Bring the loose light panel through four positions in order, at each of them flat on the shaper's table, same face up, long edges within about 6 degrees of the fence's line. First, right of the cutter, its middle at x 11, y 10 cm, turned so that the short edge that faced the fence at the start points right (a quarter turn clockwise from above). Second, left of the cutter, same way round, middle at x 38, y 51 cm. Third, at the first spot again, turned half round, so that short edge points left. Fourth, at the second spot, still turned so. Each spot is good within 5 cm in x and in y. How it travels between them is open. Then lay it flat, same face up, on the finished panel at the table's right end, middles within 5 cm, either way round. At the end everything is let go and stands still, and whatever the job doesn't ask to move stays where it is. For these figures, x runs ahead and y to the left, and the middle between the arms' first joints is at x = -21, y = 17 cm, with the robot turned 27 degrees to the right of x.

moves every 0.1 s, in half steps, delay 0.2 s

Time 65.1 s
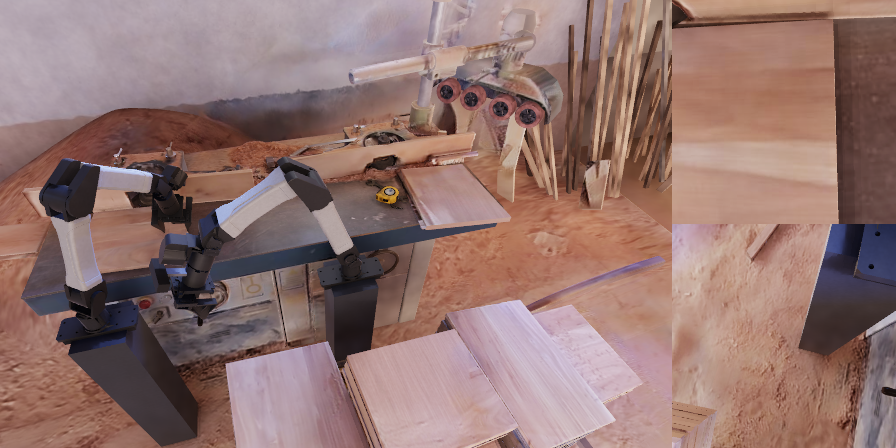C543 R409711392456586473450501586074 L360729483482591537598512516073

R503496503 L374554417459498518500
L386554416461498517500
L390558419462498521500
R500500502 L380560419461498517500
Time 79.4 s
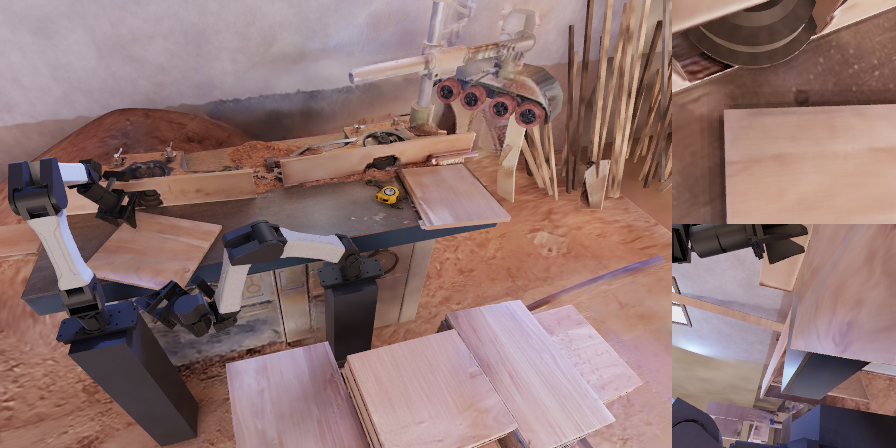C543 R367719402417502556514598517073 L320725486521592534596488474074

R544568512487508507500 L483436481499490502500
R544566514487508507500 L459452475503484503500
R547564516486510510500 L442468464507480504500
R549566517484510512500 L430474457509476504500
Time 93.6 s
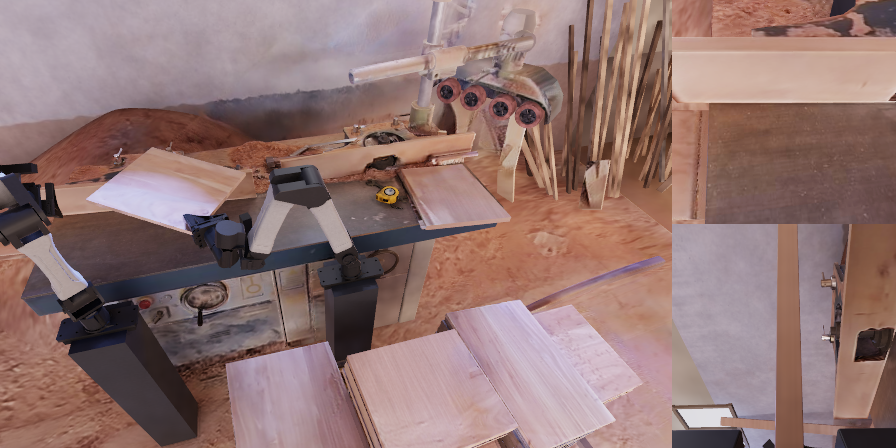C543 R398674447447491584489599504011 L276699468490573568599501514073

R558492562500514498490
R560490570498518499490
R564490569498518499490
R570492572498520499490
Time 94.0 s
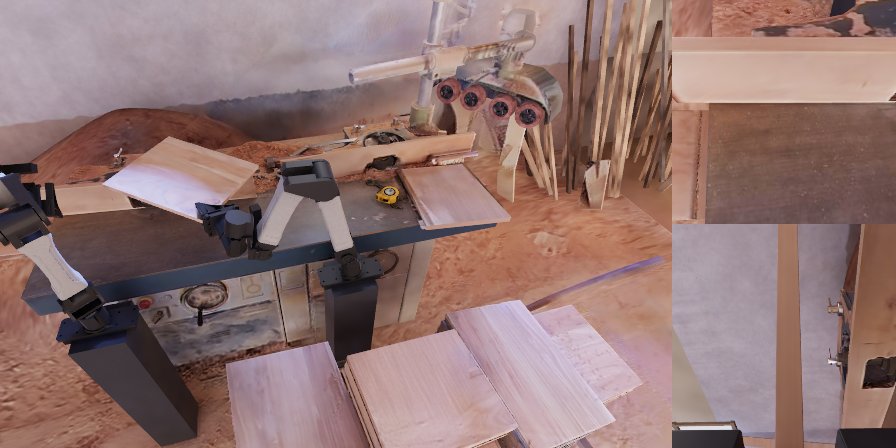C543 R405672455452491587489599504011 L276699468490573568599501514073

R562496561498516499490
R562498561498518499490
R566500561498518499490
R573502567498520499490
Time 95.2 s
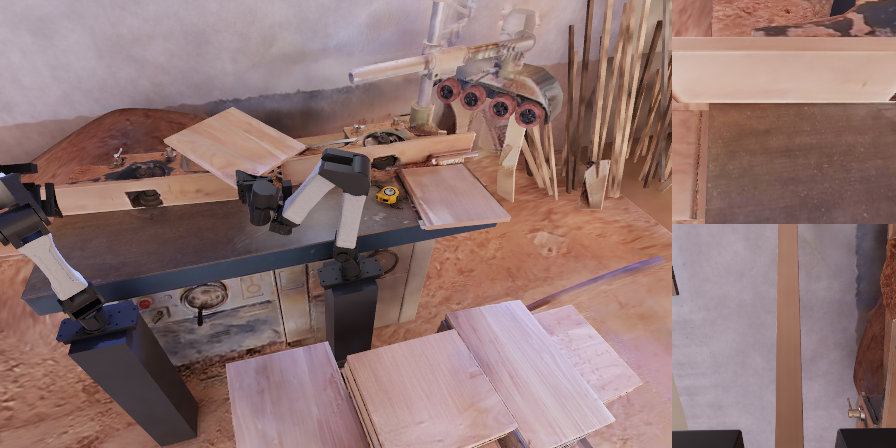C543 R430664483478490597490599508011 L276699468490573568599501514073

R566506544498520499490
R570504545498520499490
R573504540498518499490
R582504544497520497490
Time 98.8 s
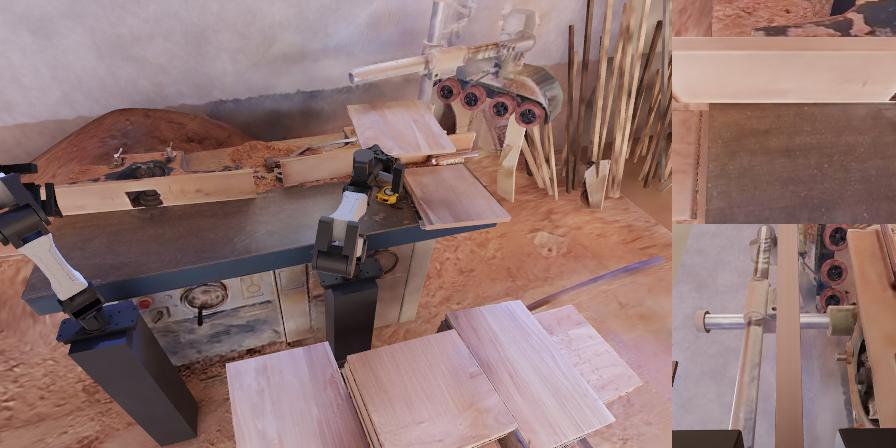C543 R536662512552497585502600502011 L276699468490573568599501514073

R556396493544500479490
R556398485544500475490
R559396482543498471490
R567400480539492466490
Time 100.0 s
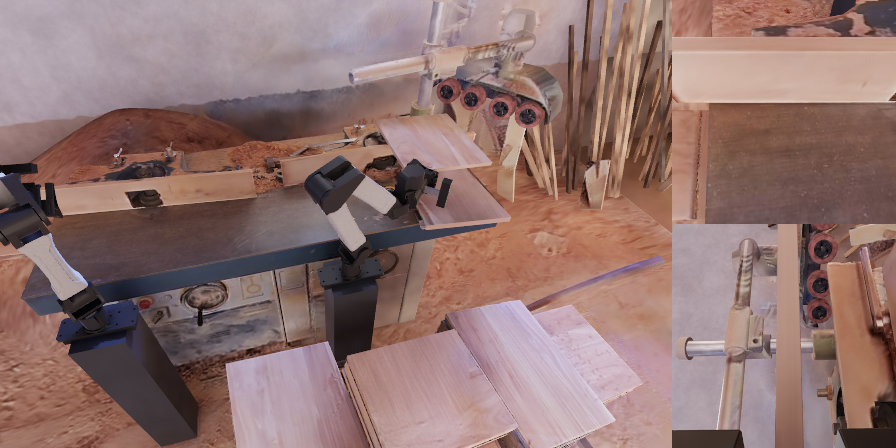C543 R568672506545499589499600502011 L276699468490573568599501514073

R550468470511496477490
R556476466508496482490
R561484461506496482490
R569492453505492485490
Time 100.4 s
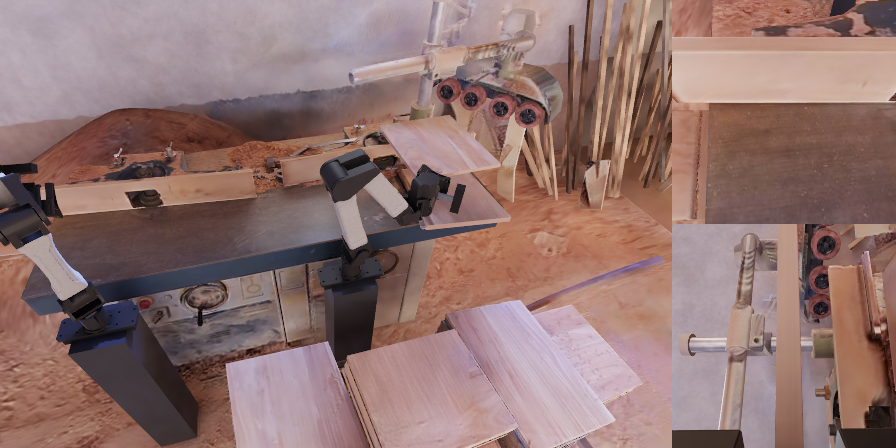C543 R575674501539498592501600502011 L276699468490573568599501514073

R564492458503496487490
R566502458502498491490
R566510456501498494490
R572524450500494498490
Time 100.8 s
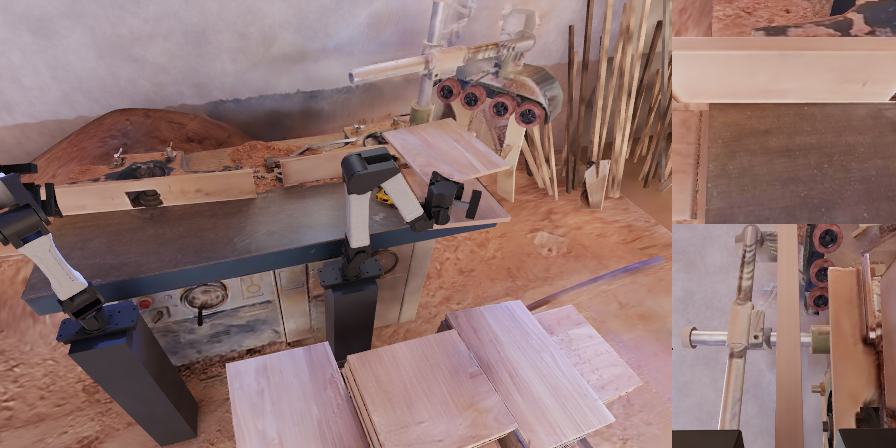C543 R582675494532496595504600503011 L276699468490573568599501514073

R564526458
R567540464500502508490
R568552467499504515490
R577566468498504519490
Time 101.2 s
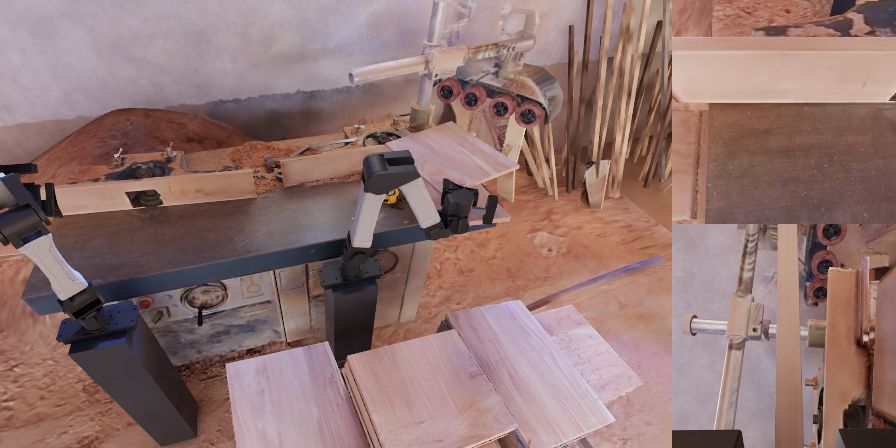C543 R590678487524496597509600502011 L276699468490573568599501514073

R567562472499508523490
R565574481499512523490
R561582488499514523490
R558590494499514523490
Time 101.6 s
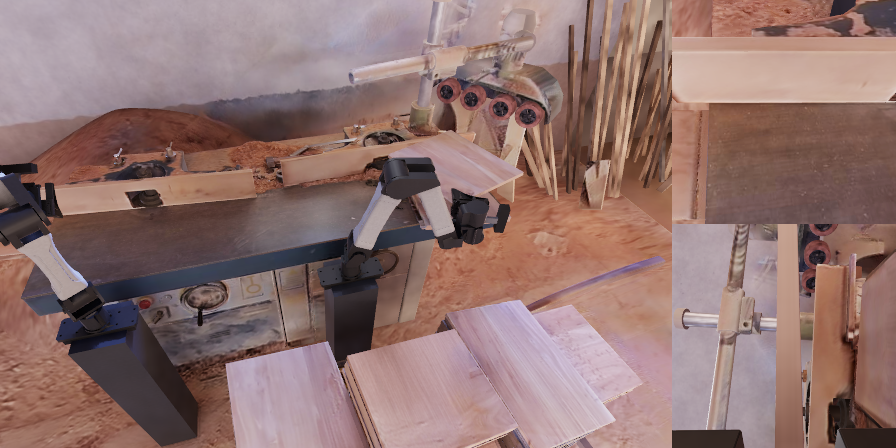C543 R596684483517497598508600501011 L276699468490573568599501514073

R554590495499514523490
R544568496499516521490
R539558499498516519490
R533552500498516517490
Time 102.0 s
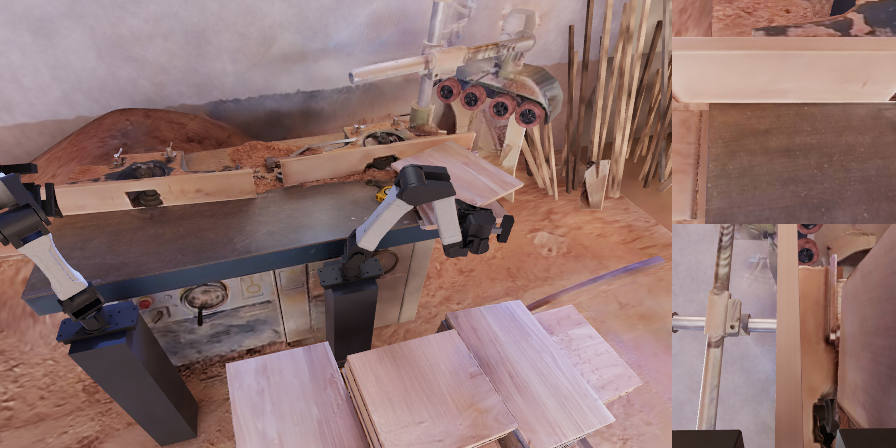C543 R601694482515499599504600501011 L276699468490573568599501514073

R531558503498516519490
R530562503499516523490
R526560506500516525490
R526554506499516523490
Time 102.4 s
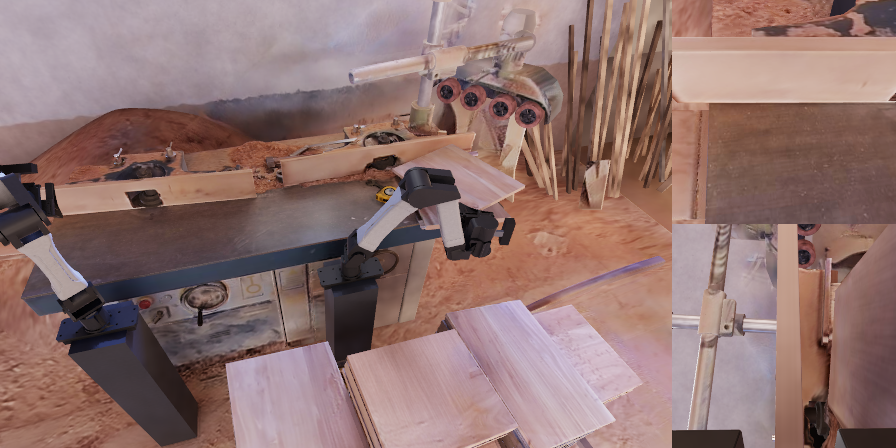C543 R602697482515499599507600500011 L276699468490573568599501514073

R526548506499516521490
R528546506498516519490
R526546506499516521490
R524544505499516521490
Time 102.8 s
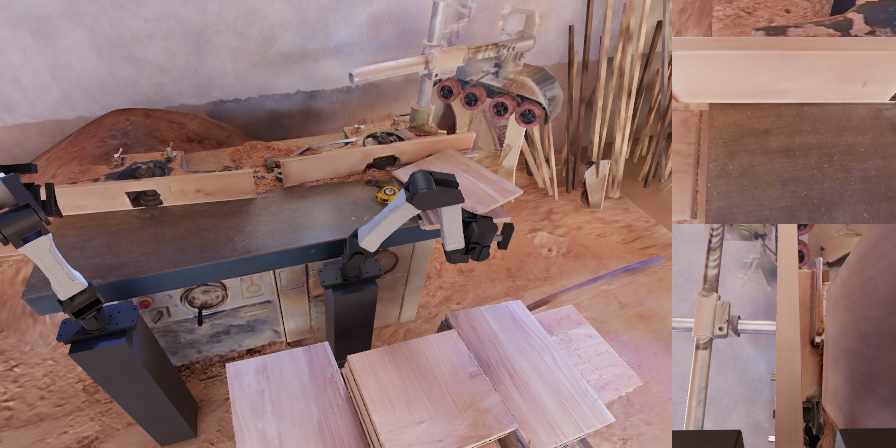C543 R603701482515499599505600500011 L276699468490573568599501514073

R522540505499516521490
R522536505499516521490
R522534505499516521490
R522534505499516523490
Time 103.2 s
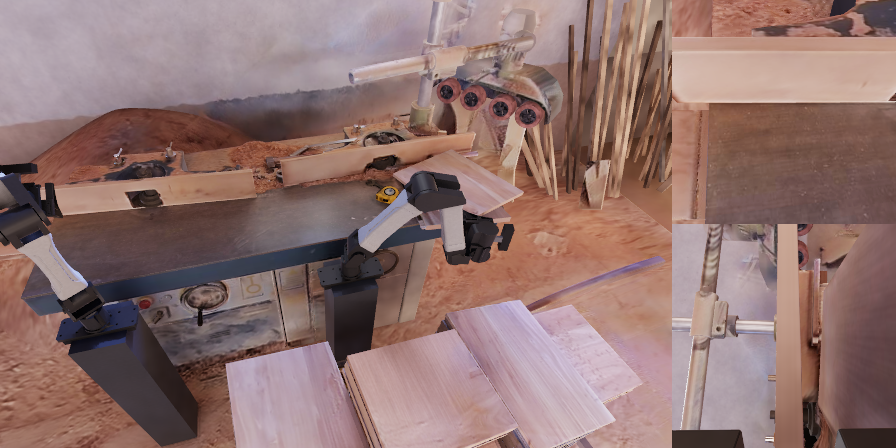C543 R603703482515499599506600500011 L276699468490573568599501514073

R522534505499516523490
R520532506499514523490
R517524504498514519490
R515514503499512515490
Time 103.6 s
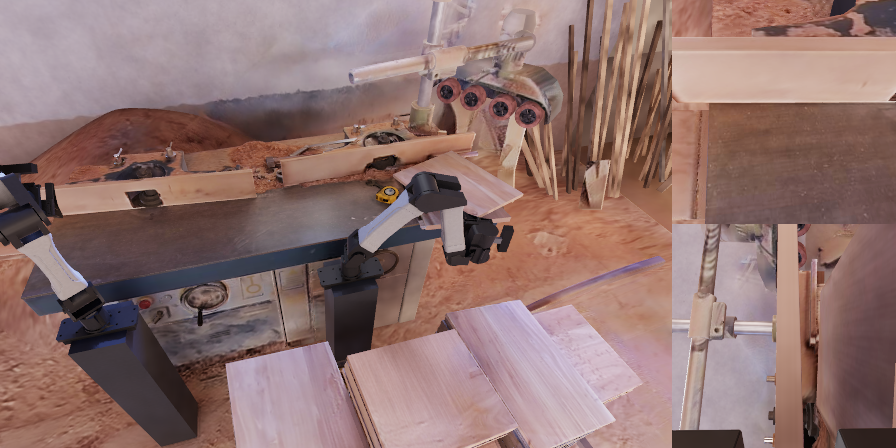C543 R603704482516500599504600500011 L276699468490573568599501514073

R510506500500508508490
hold
R494500499
R489500498
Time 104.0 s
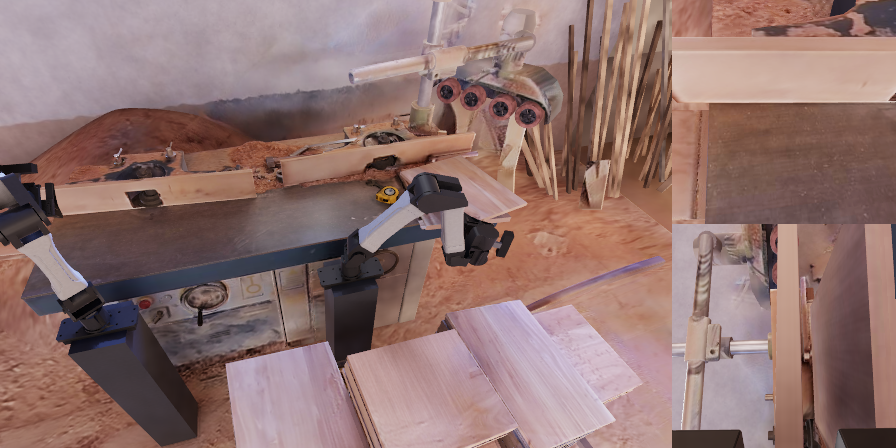C543 R607707483523502597498600499011 L276699468490573568599501514073

R489500498500494502490
R489500498500494502490
R489520507
R489540515
R490554517
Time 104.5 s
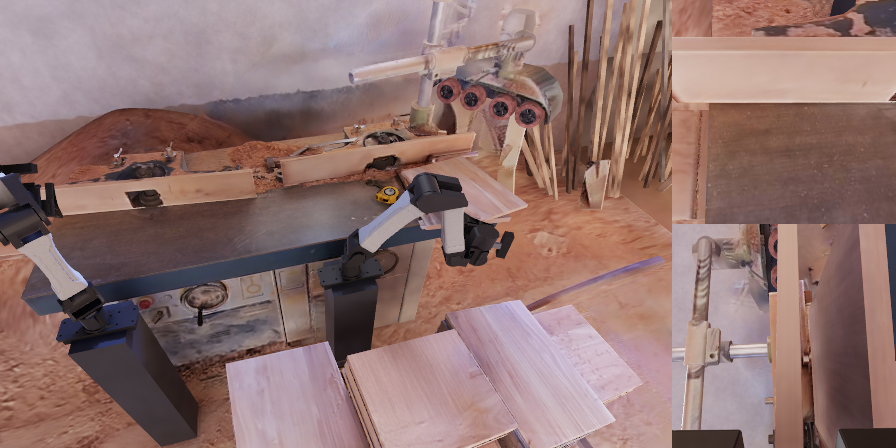C543 R607707483524502597497600499011 L276699468490573568599501514073

R493552516
R499540513502498489490
R506530507501500485490
R506538507500500492490
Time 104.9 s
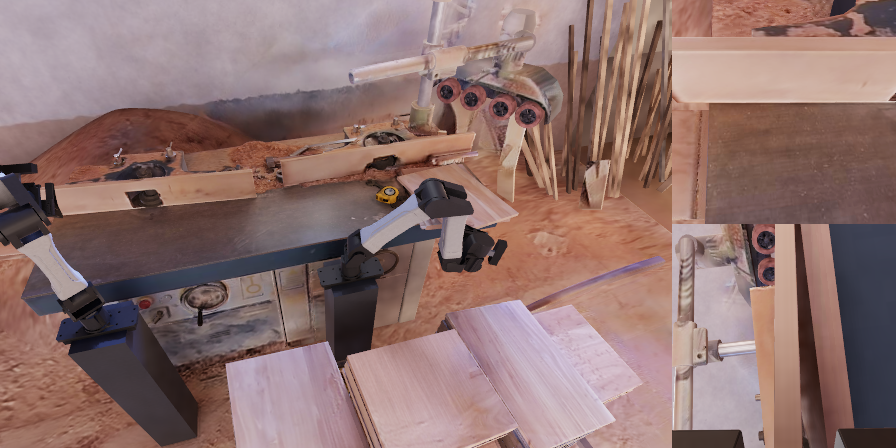C543 R605717485521503598492600498011 L276699468490573568599501514073

R504546507
R501540514
R499532523
R497524530
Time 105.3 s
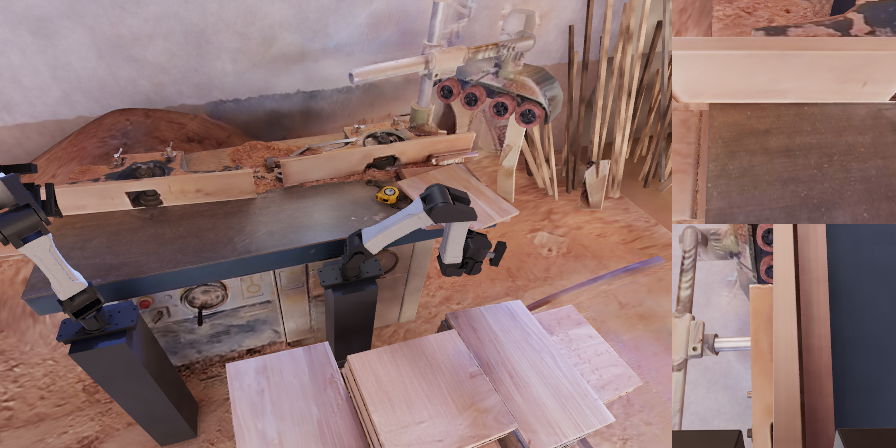C543 R605721485521501598499600499010 L276699468490573568599501514073

R496524536499502506490
R497524530499502506535
R499522521499502506535
R501522512497504507531
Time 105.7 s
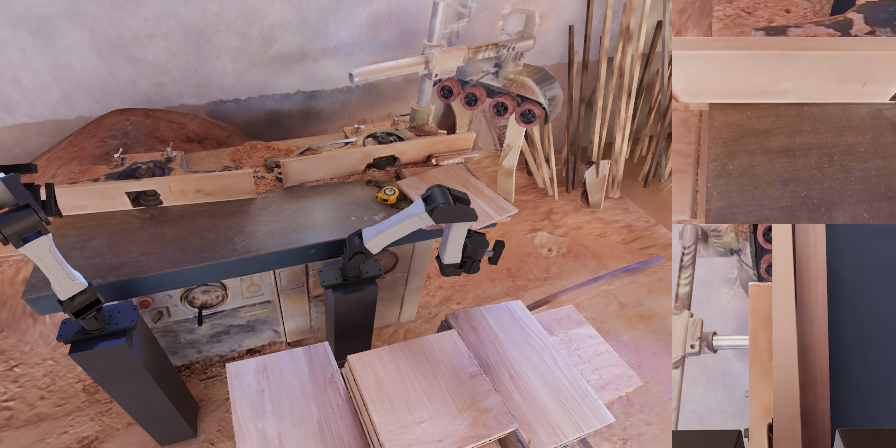C543 R605722488520501598499600499012 L276699468490573568599501514073

R498526511498504509510
R498530509496504511500
R498528509496504511500
R496528509496504511500
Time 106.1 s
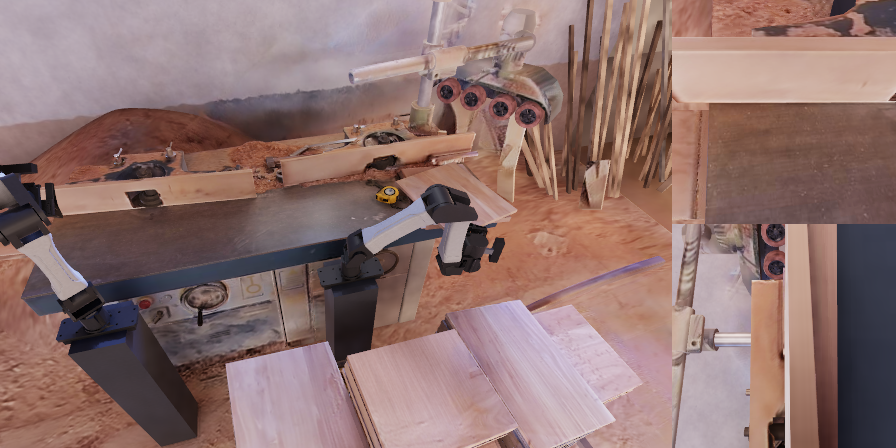C543 R605721488519500598502600500046 L276699468490573568599501514073

R508526490498510511529
R518526471498516511529
R530524444498522511519
R540512419499528506500
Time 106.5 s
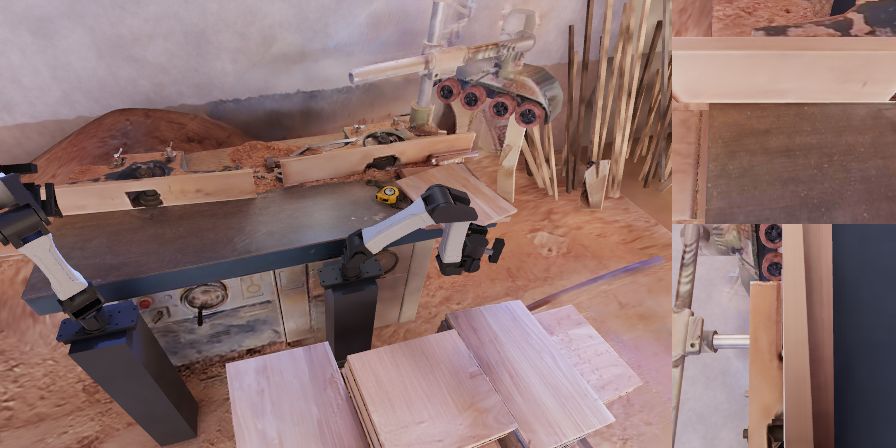C543 R605722488520500598500600500065 L276699468490573568599501514073

R537504423499526502500
R537496421499526502500
R529490432499522502500
R528486434500520502500
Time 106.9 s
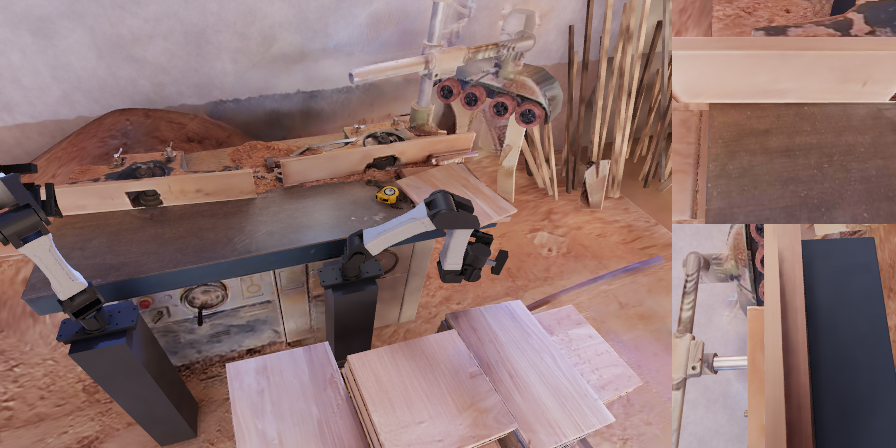C543 R610725480530501595497600499075 L276699468490573567599501514073

R525482441500518500500
R529464432500520498500
R534450426500522498500
R528448438500518498500
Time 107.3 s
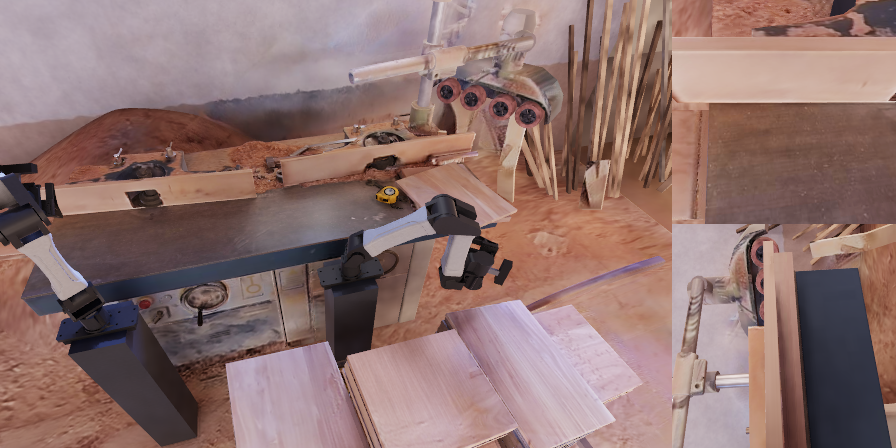C543 R613725473537502593495600499075 L276699468490573567599501514073

R522450456499512494500
R512462474499508494500
R508472482499506496500
R508472482499506494500
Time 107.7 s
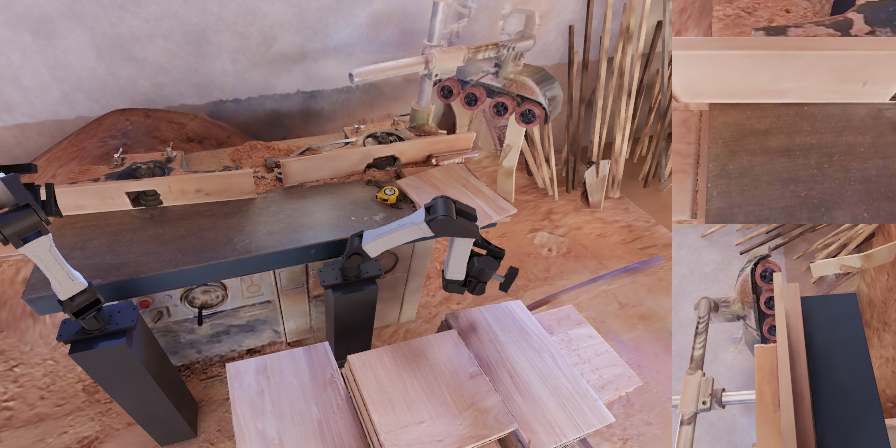C543 R616722466543503590494600500075 L276699468490573567599501514073

R508472482499506494500
R505474486499504494500
R505482488
R502492491
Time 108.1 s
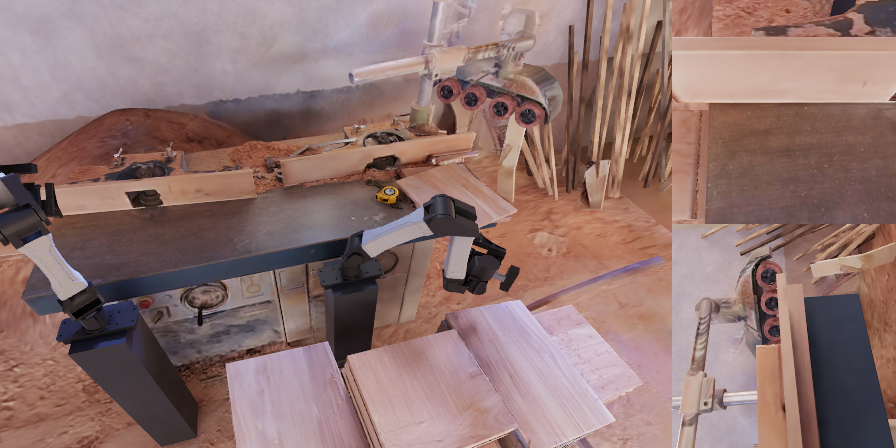C543 R616721465544502590495600500075 L276699468490573567599501514073

R499502496
R498504499
hold
hold
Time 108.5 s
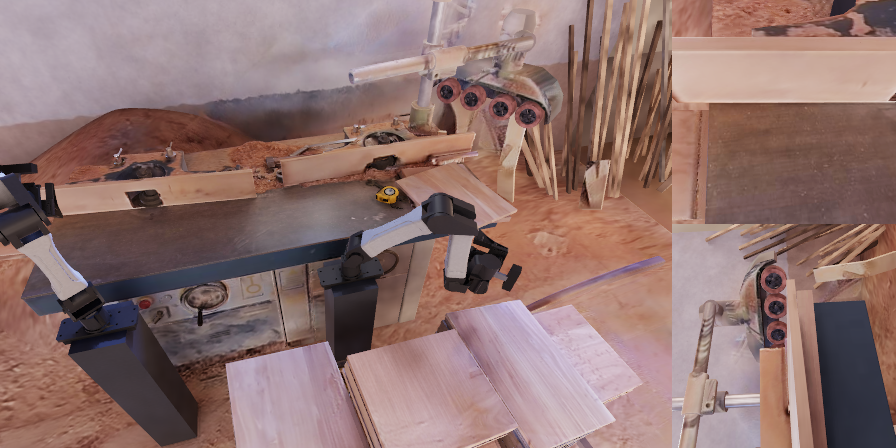C543 R617719464545502589496600500075 L276699468490573567599501514073

hold
hold
hold
hold
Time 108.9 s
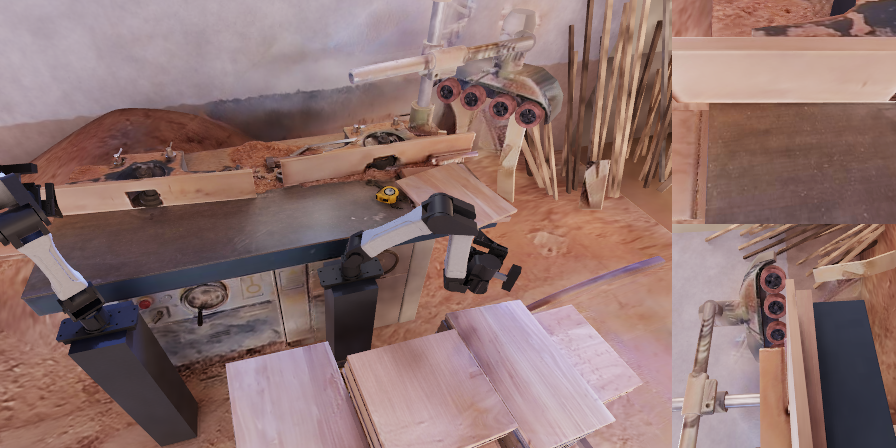C543 R617719464545502589496600499075 L276699468490573567599501514073

hold
hold
hold
hold
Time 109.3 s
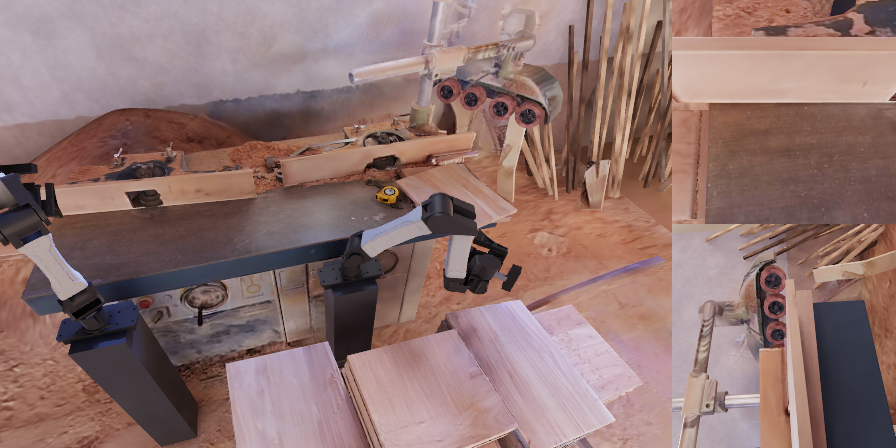C543 R617719464545502589496600499075 L276699468490573567599501514073

hold
hold
hold
hold
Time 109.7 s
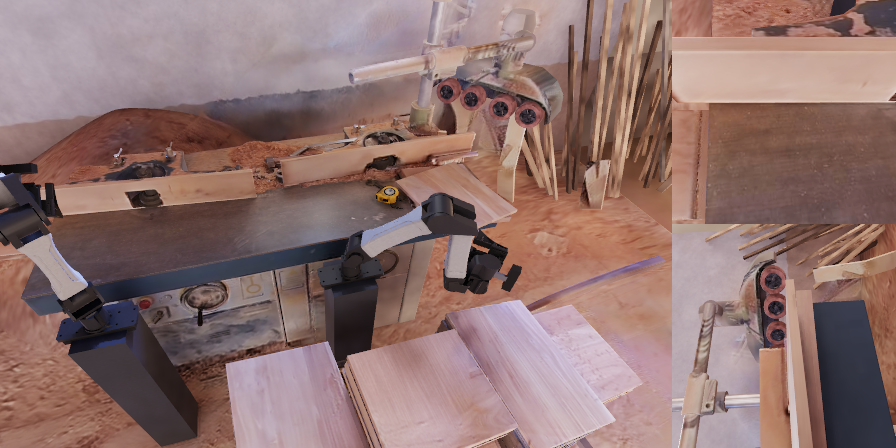C543 R617719464545502589496600499075 L276699468490573567599501514073

done
